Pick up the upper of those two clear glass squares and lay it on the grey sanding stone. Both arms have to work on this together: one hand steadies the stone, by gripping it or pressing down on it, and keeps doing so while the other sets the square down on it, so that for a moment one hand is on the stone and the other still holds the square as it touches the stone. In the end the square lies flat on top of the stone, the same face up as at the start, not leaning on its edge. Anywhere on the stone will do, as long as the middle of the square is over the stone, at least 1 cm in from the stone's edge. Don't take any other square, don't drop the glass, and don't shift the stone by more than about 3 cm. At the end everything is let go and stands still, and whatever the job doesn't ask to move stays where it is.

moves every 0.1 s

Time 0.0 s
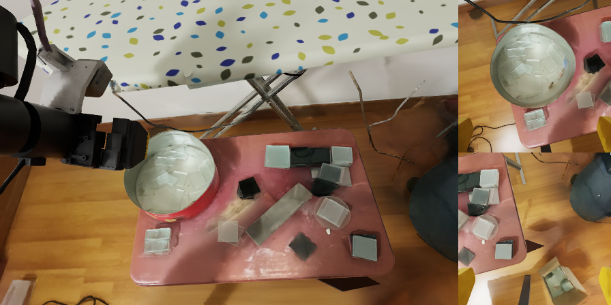C558 R579578280512588545598498478094 L445576307512587547598498478094

R492510503502495501460 L507510494500499500464
R484521506504491501460 L513520488501498500464
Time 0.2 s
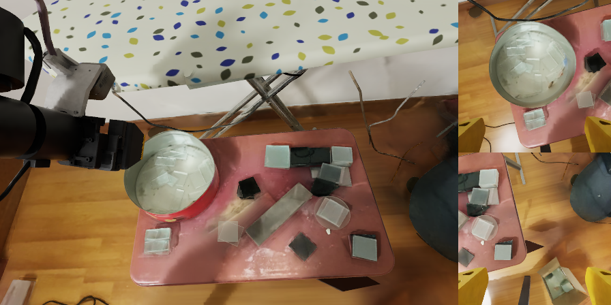C558 R579580281512588545598498479064 L446579307512588546598498478067

R470536509507483502460 L524533478502496500483
R457544511510477504460 L530539470504494500500
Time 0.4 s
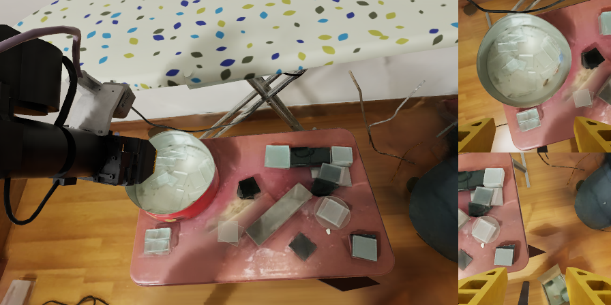C558 R575587283508586550599498487034 L452586303513588546597498476059

R448551512511472505460 L533547466504491500500
R444555514511469506476 L531553467504488500500
